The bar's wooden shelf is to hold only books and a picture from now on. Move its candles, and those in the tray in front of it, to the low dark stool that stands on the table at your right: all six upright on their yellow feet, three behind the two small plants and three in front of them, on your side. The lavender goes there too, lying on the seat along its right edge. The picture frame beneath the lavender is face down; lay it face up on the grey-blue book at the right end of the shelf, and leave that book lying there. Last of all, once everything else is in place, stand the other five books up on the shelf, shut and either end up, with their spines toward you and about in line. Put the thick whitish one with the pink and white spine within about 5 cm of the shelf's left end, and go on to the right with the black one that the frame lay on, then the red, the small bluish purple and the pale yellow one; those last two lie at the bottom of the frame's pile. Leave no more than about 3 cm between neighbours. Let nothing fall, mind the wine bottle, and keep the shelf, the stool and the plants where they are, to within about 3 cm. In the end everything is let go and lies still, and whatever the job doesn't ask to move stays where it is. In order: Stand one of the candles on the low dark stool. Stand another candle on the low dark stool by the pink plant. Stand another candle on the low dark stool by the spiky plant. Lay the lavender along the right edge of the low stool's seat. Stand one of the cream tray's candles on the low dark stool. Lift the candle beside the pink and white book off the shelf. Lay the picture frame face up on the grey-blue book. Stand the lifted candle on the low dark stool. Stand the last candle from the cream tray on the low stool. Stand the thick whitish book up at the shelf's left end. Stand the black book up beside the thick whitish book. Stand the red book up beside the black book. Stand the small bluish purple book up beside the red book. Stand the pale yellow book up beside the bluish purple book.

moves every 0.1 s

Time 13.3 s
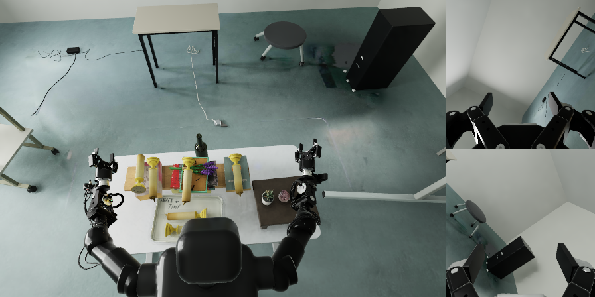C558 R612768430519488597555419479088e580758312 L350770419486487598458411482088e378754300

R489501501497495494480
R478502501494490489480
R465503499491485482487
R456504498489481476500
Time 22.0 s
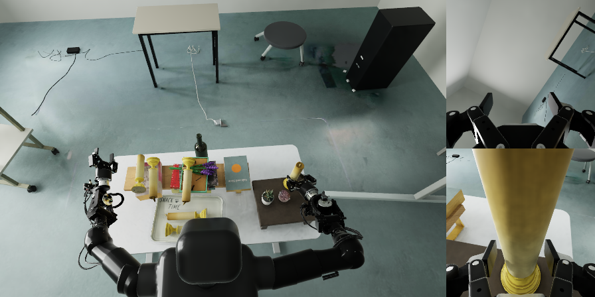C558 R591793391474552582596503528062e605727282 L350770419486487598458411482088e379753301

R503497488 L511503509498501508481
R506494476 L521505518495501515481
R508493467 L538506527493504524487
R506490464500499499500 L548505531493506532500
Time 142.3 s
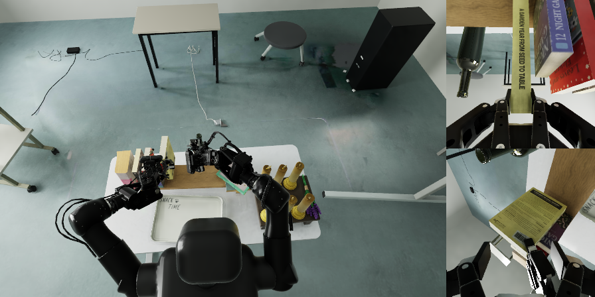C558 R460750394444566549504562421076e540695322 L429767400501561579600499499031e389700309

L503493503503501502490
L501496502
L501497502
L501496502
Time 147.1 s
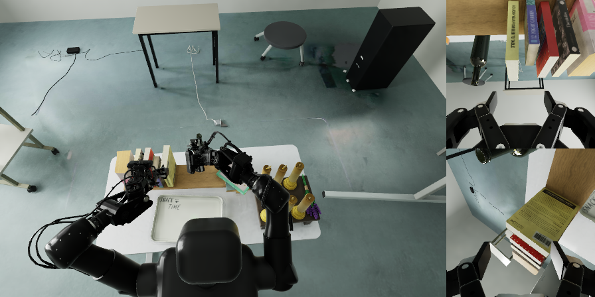C558 R460750394444566549504562421076e540695322 L425747379501567574600501498076e393678284

hold
hold
hold
hold
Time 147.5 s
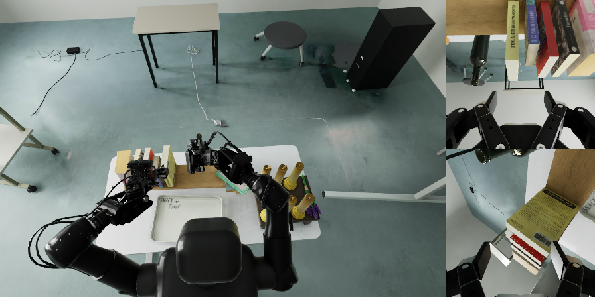C558 R460750394444566549504562421076e540695322 L425747379501567574600501498076e393678284

hold
hold
hold
hold
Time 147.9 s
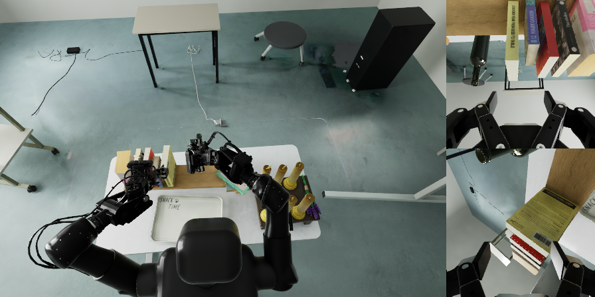C558 R460750394444566549504562421076e540695322 L425747379501567574600501498076e393678284

hold
hold
hold
hold
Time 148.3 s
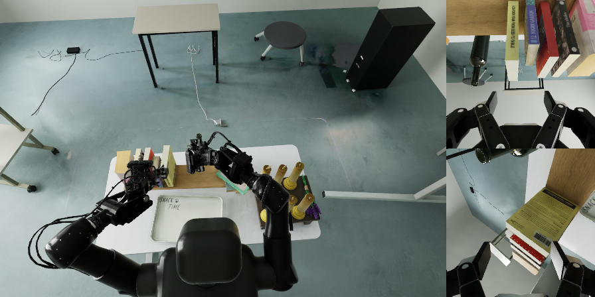C558 R460750394444566549504562421076e540695322 L425747379501567574600501498076e393678284

done
